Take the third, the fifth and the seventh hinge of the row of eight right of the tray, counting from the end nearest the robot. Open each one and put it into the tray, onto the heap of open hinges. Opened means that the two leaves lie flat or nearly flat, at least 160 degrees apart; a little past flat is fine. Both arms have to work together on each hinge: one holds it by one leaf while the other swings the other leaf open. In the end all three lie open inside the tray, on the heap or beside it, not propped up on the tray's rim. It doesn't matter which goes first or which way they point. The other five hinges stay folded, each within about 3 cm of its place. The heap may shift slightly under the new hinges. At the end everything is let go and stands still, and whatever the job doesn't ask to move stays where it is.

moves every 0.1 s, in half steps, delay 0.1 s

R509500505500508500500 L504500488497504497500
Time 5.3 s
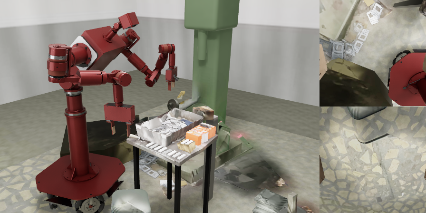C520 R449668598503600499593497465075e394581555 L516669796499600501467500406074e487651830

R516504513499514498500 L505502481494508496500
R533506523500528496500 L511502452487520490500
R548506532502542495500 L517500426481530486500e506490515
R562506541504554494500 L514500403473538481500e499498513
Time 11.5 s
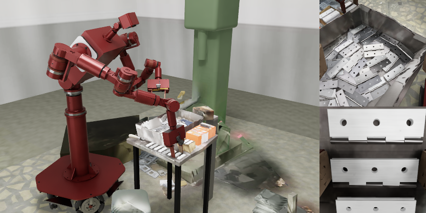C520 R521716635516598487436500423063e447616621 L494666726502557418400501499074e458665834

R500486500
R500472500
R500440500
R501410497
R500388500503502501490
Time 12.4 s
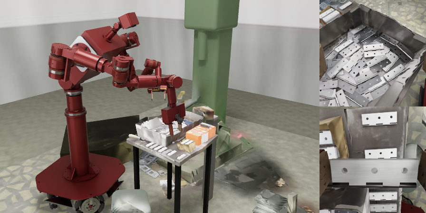C520 R517683642511599494429504430063e449602610 L494666726502557418400501499074e458665834

R450480616543540519490 Le492506486
R448494621543542521490
R447500619543544521490
R447500619543542521490 L501508491
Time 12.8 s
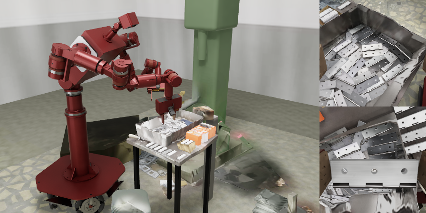C520 R507677668500597525409510459063e448606610 L493666726501557418400501499074e457665833

R447500619543542521490 L501518480
R454500608540538518490 L501536454
R458500593535532516490 L500552433
R472500563524522510490 L500546431
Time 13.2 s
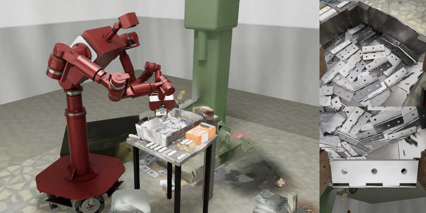C520 R496677692499584554400504491063e443618608 L494673719501557418400501499074e455666828

R483502537513514505490 L499538435503500501500e491508441
R493502516506506504490 L498524453e492504454
L498512468
L500506485
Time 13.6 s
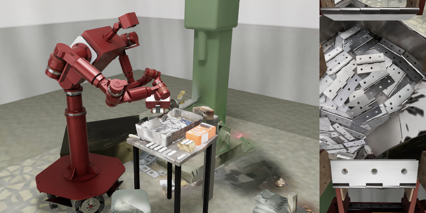C520 R493677700500579562400500500063e439624608 L493680707500558419400500499074e453668819

hold
hold
hold
L500500494
L500502489
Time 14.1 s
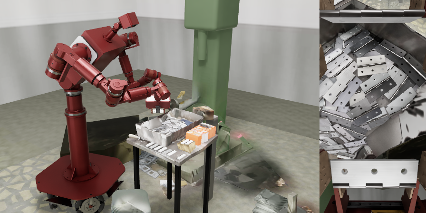C520 R493677699500579562400500500063e439624608 L493681706501558419400500499074e454668818

L501502482
L502502478500502500500
L501502476
L502500473
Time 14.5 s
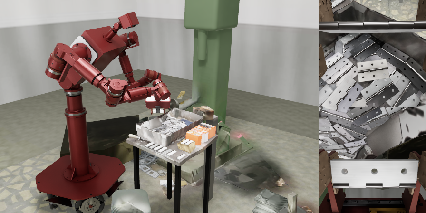C520 R493677699500579562400500500063e439624608 L494681702500559419400500500074e455668815

L502500480
L501500487
L500500494498500501475
L499500498498502501475
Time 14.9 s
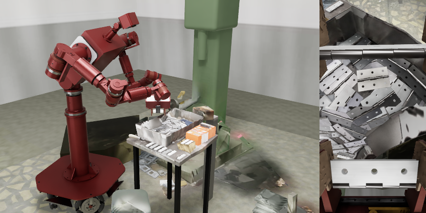C520 R494677699500579562400500500063e439624608 L494681698500558419400500500068e456667812

L500500500500502500488
L499500498499500498488
L499500498500500500488
L500500504
